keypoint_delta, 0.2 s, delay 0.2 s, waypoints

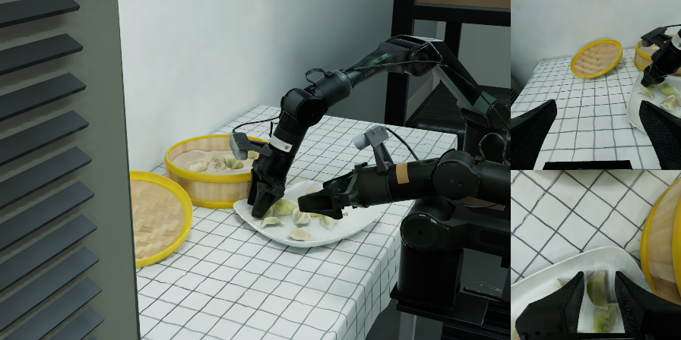R 3 585 1222, -39 92 -5, -19 -3 98, 37. L 103 459 999, -86 33 38, 45 16 88, 99. Camera 619, 0 38 92, 100 0 0

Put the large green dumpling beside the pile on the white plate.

R516436503501501493498500511 L500500500500500500500500500
